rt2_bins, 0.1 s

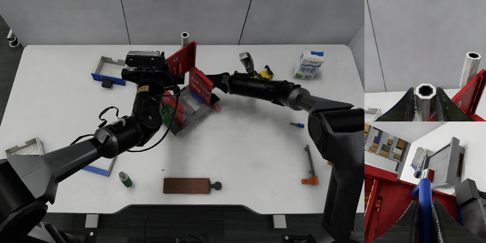R 475 -57 110, 36 90 -24, 33 -37 -87, 13. L 430 85 272, 96 -7 -25, -7 -100 0, 18. Camera -14 16 840, 43 1 -90, 2 -100 0

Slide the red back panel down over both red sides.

0 128 128 128 128 128 128 255 128 128 126 128 128 128 255
